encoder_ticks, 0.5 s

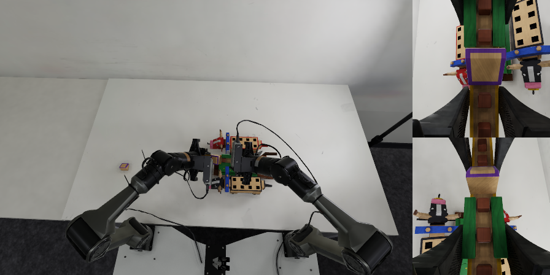R joints 39 71 -58 17 39 -67, 243 -45 238, 40 56 -72, 88 -3 47, 42. L joints -36 72 -59 -18 42 73, 252 53 227, 40 -53 -75, -87 3 -49, 31. Camera -81 34 996, 48 3 -88, 4 -100 -1
2487,2854,1391,2243,2495,1282,42,1633,2872,1379,1840,2527,2881,31

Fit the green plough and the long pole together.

2477,2853,1391,2244,2490,1273,0,1616,2885,1365,1860,2515,2856,0
